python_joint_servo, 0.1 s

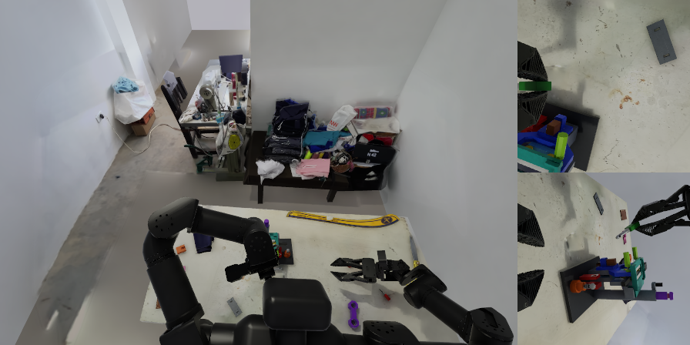R joints -40 -86 78 -101 -59 -26 54, 326 -221 98, 9 93 -34, 99 -12 -8, 28. L joints -122 31 -109 -129 -31 -58 -51, 277 57 153, 18 -6 -98, 92 35 15, 11. Camera -62 75 1182, 63 3 -77, 7 -100 1
right.servo_j([-0.699, -1.497, 1.359, -1.770, -1.021, -0.462, 0.941])
right.gripper.move(0.028)
left.servo_j([-2.121, 0.547, -1.902, -2.258, -0.541, -1.004, -0.882])
left.gripper.move(0.011)

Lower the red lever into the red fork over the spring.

right.servo_j([-0.713, -1.511, 1.341, -1.622, -0.980, -0.476, 1.026])
left.servo_j([-2.190, 0.348, -2.040, -2.301, -0.308, -0.652, -1.171])
left.gripper.move(0.000)
